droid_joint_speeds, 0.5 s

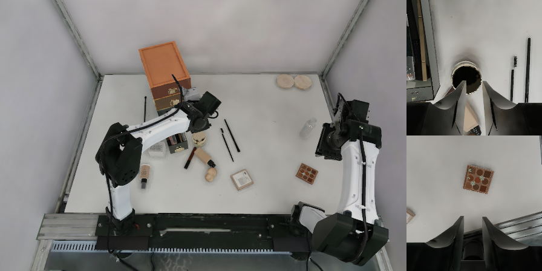R joints -19 63 64 -67 0 0, 202 -374 196, 40 -14 -91, -33 -94 0, 23. L joints -43 110 85 -37 -29 -54, 368 45 114, 63 8 -77, 28 -95 13, 20. Camera -171 12 940, 51 2 -86, 1 -100 -1

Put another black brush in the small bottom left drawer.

[0.00, 0.00, 0.00, 0.00, 0.00, 0.00, 0.73, -0.36, 0.91, 1.18, -0.51, -0.25, -0.31, 0.66]
